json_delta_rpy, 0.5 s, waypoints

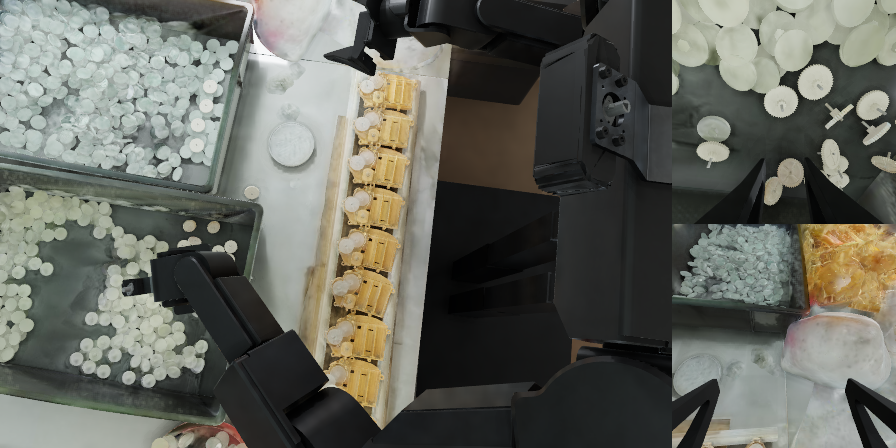R 399 -302 187, 83 -11 -55, -4 -99 14, 99. L 566 99 25, -2 -8 -100, 27 -96 7, 29. Base. Camera 341 145 931, 3 -18 -98, -99 -14 0

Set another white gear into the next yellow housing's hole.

{"left": {"position": {"x": -6.5, "y": -5.2, "z": -6.6}, "rotation": {"roll": -0.6, "pitch": 1.1, "yaw": 0.1}}}
